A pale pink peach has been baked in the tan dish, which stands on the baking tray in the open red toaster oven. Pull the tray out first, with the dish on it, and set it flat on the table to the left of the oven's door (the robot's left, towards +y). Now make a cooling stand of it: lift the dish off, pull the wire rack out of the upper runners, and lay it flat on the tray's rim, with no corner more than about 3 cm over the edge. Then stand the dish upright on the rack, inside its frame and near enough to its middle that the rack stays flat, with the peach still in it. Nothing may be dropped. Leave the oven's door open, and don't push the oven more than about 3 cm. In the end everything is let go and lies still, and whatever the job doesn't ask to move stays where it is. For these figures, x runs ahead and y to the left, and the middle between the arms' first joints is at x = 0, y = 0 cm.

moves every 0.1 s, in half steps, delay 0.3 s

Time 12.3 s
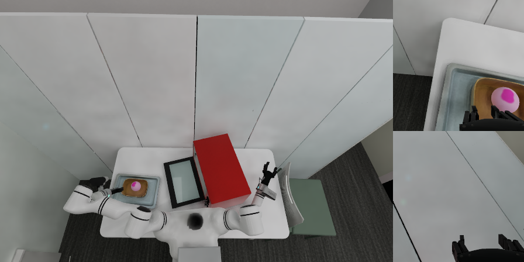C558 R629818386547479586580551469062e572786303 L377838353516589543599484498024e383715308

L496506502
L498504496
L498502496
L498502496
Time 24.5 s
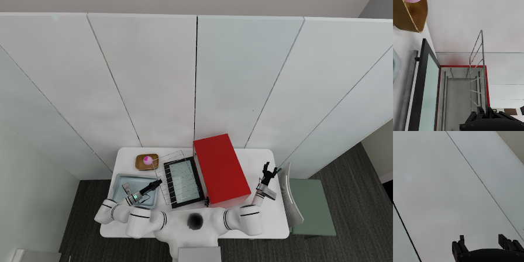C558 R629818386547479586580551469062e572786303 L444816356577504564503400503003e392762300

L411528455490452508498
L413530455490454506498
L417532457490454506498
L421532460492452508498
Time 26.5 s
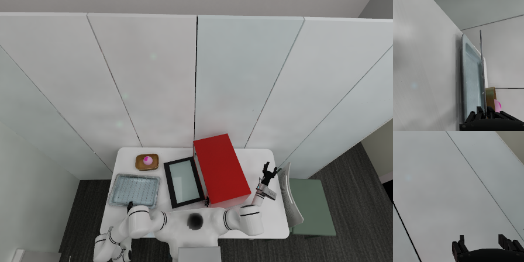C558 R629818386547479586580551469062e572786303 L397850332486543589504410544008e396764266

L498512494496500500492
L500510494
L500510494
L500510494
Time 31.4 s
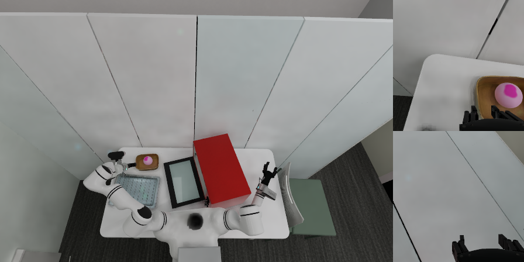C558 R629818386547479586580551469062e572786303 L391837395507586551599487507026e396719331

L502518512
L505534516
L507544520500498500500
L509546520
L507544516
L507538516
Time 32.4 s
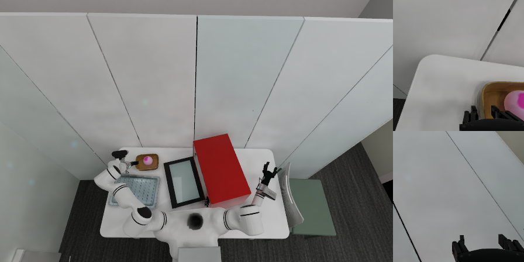C558 R629818386547479586580551469062e572786303 L392849404506585552599487509026e402732336

L504508498500500500475
L498504496498500500486
L498502498
hold
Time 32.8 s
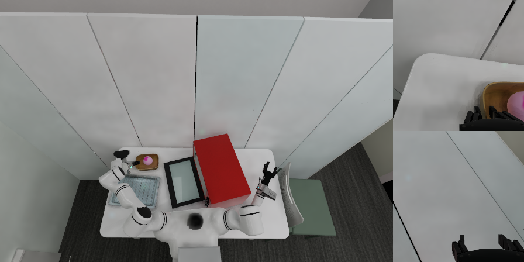C558 R629818386547479586580551469062e572786303 L393852405507585552599487508003e404737337

hold
hold
hold
hold
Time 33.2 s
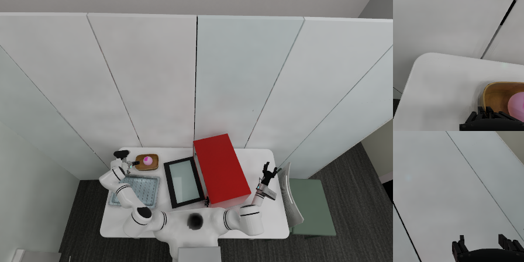C558 R629818386547479586580551469062e572786303 L393853405507586551599488508003e404737337

hold
L500490498
L500478496
L490462492
L482450487504500500498
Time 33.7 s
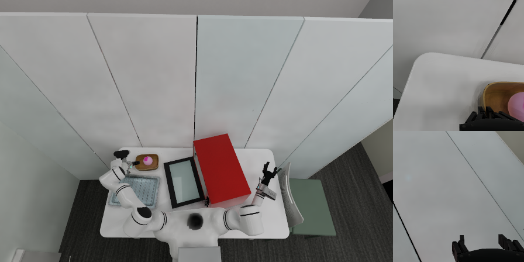C558 R629818386547479586580551469062e572786303 L393853404507586550599487508003e403735337

L467454461502502500498
L456462437502504500498
L447474408502504500498
L447480392502504500498
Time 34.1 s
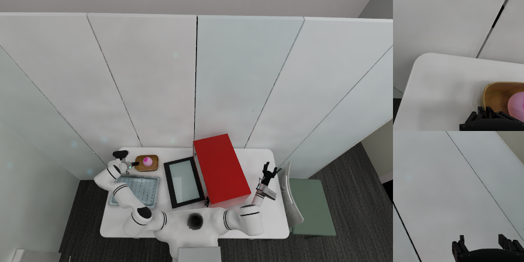C558 R629818386547479586580551469062e572786303 L393845399509586550599487504003e398728333

L444486384500502502498
L450488386500502500498
L459494403500502500498
L467500413500504500498
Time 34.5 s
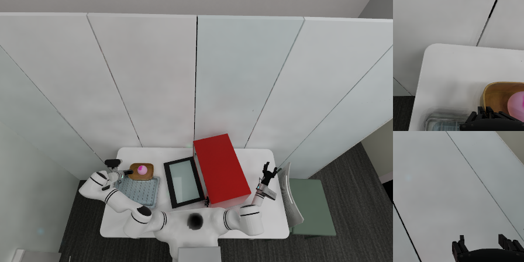C558 R629818386547479586580551469062e572786303 L385842378512586550599487498003e388722321

L480502435
L484506447500502500498
L489508468
L489512478
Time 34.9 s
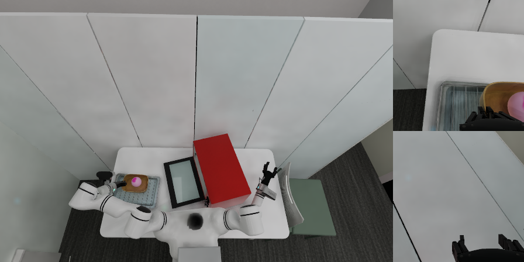C558 R629818386547479586580551469062e572786303 L380842361514586549599487494003e383721311

L494514490
L496516496
L496514502
L498512502
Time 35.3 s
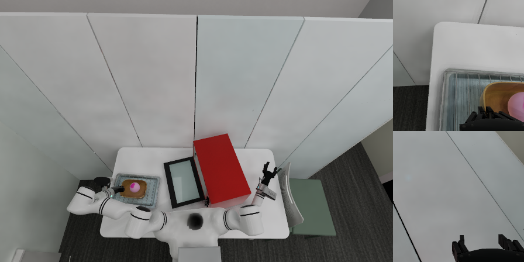C558 R629818386547479586580551469062e572786303 L379845355515586549599487494003e382723308

L498506504502500500523
L496502504500500500523
L494500502500500502518
L496498502
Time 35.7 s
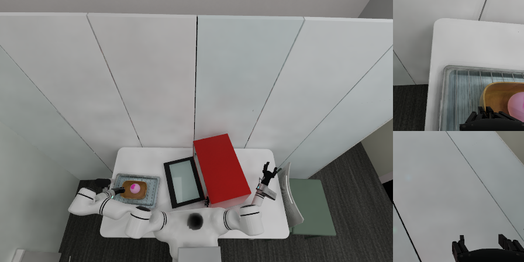C558 R629818386547479586580551469062e572786303 L379847355515586549599486493007e382725307

L498498502
L494498500
L496498502
L496486496
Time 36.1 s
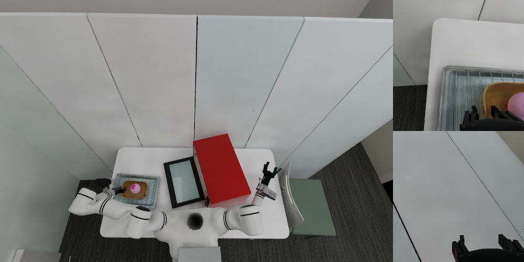C558 R629818386547479586580551469062e572786303 L379848355515586549599487493025e382725307

L496472492
L494454486
L491442484
L488432486
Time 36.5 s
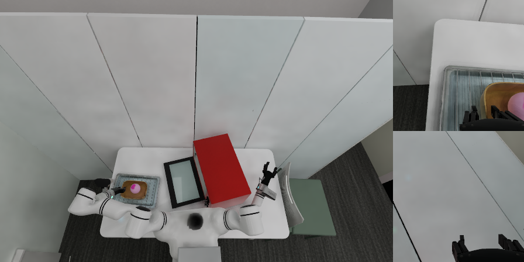C558 R629818386547479586580551469062e572786303 L378845354515586549599487494025e382722307

L490426488
L492438492
L490452494
L496474496
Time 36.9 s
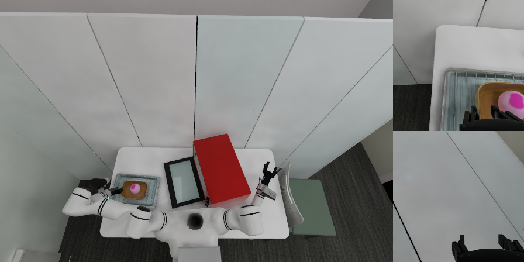C558 R629818386547479586580551469062e572786303 L378833350515586549599486494025e382712304

L500490500
hold
hold
hold
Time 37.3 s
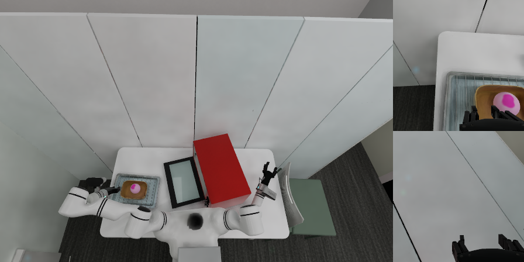C558 R629818386547479586580551469062e572786303 L376827349514586549599487494025e383706302

hold
hold
hold
hold
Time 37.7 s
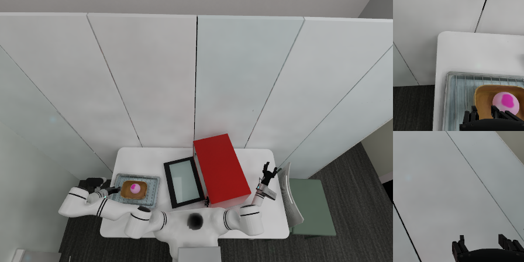C558 R629818386547479586580551469062e572786303 L377827349514586549599487493025e383706302

hold
hold
hold
hold
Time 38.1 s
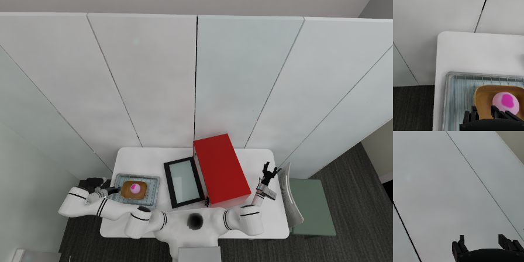C558 R629818386547479586580551469062e572786303 L377827349514586549599487493025e383706302

hold
hold
hold
hold
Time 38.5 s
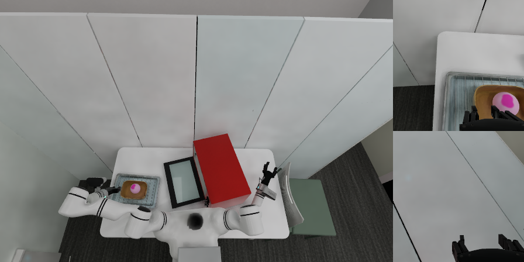C558 R629818386547479586580551469062e572786303 L377827350514586549599487493025e383706302

done
